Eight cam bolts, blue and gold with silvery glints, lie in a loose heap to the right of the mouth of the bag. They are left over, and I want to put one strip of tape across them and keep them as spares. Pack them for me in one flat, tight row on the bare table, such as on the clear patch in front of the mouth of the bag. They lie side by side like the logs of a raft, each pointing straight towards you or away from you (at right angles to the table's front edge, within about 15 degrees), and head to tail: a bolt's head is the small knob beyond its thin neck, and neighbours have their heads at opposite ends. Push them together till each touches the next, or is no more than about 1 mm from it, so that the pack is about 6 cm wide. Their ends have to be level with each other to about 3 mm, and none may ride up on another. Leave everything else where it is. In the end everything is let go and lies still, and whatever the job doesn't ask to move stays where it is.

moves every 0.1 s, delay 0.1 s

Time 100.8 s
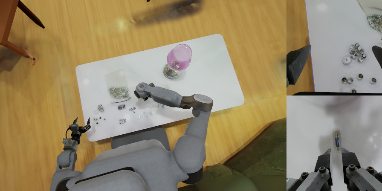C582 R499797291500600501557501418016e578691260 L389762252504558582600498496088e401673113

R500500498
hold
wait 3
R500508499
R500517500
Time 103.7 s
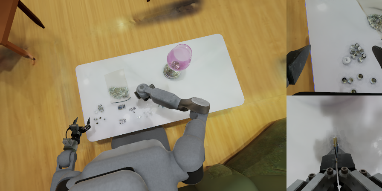C582 R499804290500600500557501418006e576696256 L389762252504558582600498496088e401673113

hold
hold
hold
hold
hold
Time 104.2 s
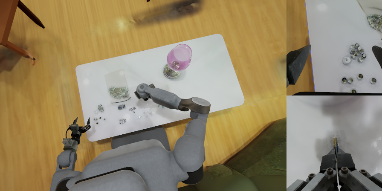C582 R499803290500600501557501418007e576696256 L389762252504558582600498496088e401673113

hold
R492497497500492500500
R485494493500483500500
R474493488500479500500
R470493486500479500500
R467495485500480501500
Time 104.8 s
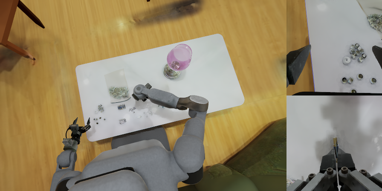C582 R494801288500600501574500432007e573695259 L389762252504558582600498496088e401673113

R468497485500480501500
R469499484500479500500
R469500485500479500500
R469502485500480500500
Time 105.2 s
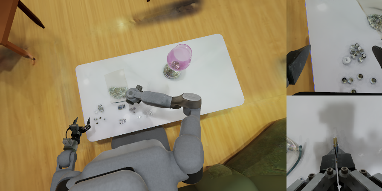C582 R482800282499600500590501457007e565695263 L389762252504558582600498496088e401673113

R470503486500480500500
R472504486500481500500e474497512
R477505489501484500500e476496511
R482504492501487500500
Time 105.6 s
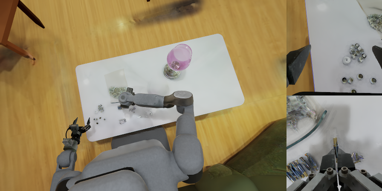C582 R471801276499600500598501483007e556695267 L389762252504558582600498496088e401673113

R486505493500488500500
R487505495500489500500
R490505496500490500500
R491504496500492500500
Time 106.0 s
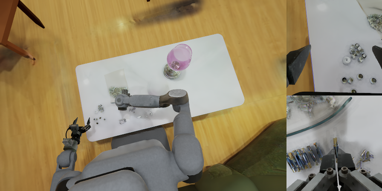C582 R466803274499600500600501499007e550695269 L389762252504558582600498496088e401673113

R494503498500494500500
R494503498500492500500
R494504498500489500500e490495507
R494503497500491500500e491495506
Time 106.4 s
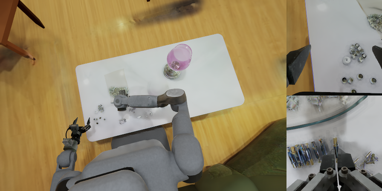C582 R463804273499600500599501511007e547694270 L389762252504558582600498496088e401673113

R496502499501493500500
R497503499500492500500
R498502499500495500500
hold
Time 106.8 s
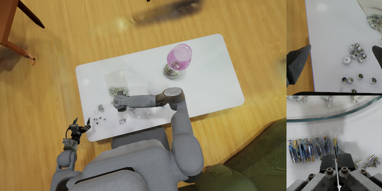C582 R462805272499600500598501521007e545693272 L389762252504558582600498496088e401673113

hold
R498500499
R498500499
hold
hold
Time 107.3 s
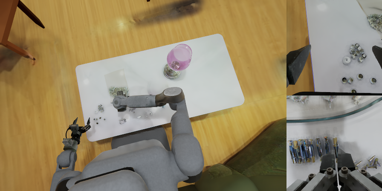C582 R462805272499600500598501522007e545693272 L389762252504558582600498496088e401673113

hold
R500503500
R500506500
R498506499
R496506497
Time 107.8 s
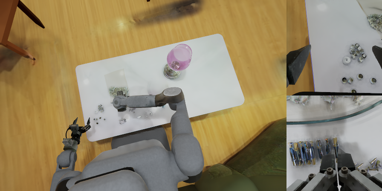C582 R462806273499600501598501522007e544693272 L389762252504558582600498496088e401673113

R495504497
R497503497
R497501498
R497501498
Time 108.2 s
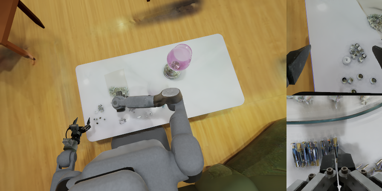C582 R460807272499600501598501522007e542694271 L389762252504558582600498496088e401673113

R498501498
hold
R501501498
R501501498
hold
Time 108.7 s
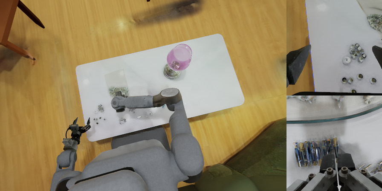C582 R459807272499600500598501522007e541694271 L389762252504558582600498496088e401673113

hold
hold
R501500500500500500514
R500500500500500500505
hold
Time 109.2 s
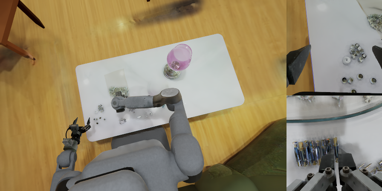C582 R459807272499600500598501522011e541694271 L389762252504558582600498496088e401673113

hold
hold
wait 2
R500497500
R500494500
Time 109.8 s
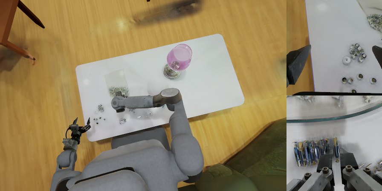C582 R459807272499600500598501522012e541694271 L389762252504558582600498496088e401673113

R500490501
R500488503
R494490501500500500540
R489492500500500500540
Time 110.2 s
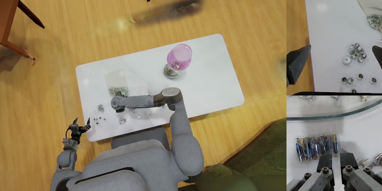C582 R460804271499600500598501522016e542693272 L389762252504558582600498496088e401673113

R485495498500500501540
R485498499500500501540
R486501499500500500530
R487502498501500500518
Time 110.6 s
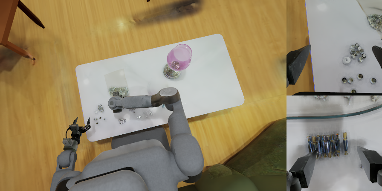C582 R455803270499600500597501522069e539694271 L389762252504558582600498496088e401673113

R491502498501500500506
R497505499
R500507500
R500506500
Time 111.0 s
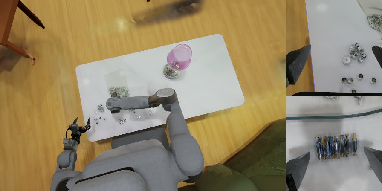C582 R452804270499600501597501522081e535694271 L389762252504558582600498496088e401673113

R499506499
R499507500
R500507500
R500506500
